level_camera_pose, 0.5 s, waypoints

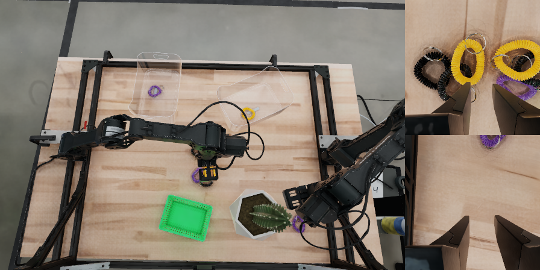R 349 874 68, 2 100 2, -97 3 -22, 21. L 22 912 196, -2 100 0, 8 0 -100, 18. Camera 981, 1 96 29, 100 -1 0
R587719267502600502403503478021 L506728299498600500508500400018

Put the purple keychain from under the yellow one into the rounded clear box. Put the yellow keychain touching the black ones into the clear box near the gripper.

R584726239502600502429503430022
